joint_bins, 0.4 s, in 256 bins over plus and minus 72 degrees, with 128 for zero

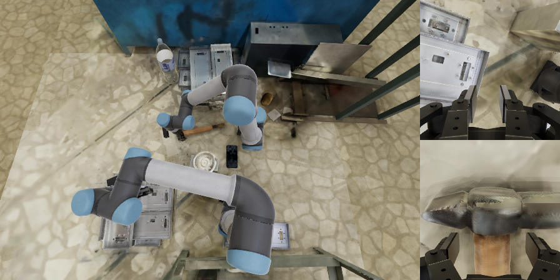R joints -172 -71 119 -125 -96 -21, 418 -60 26, -22 -13 -97, 50 -86 0, 66. L joints -176 -91 90 -72 -100 60, 405 344 352, -28 -19 -94, -77 -54 34, 24. Camera 135 272 1173, 8 -28 -96, -96 -28 0

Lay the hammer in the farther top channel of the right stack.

128 128 128 128 128 128 1 128 128 128 128 128 128 72
